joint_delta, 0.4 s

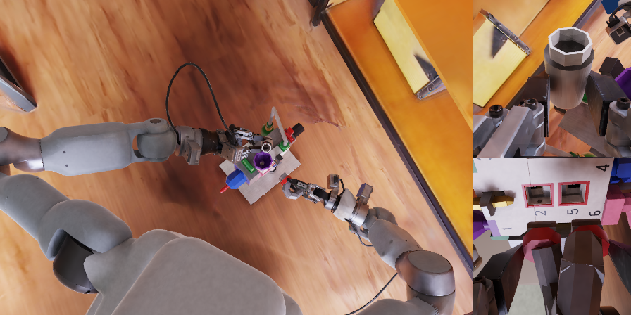R joints -11 57 -96 49 121 -24 -80, 361 -50 214, -5 100 -2, 1 -2 -100, 64. L joints 51 -19 19 -122 -10 -3 9, 392 53 392, 49 -79 -37, -78 -21 -58, 24. Camera 122 3 1427, 19 10 -98, 46 -89 0

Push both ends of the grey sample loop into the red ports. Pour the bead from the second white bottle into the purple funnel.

R500517513499513495518459 L500500500500500500500476
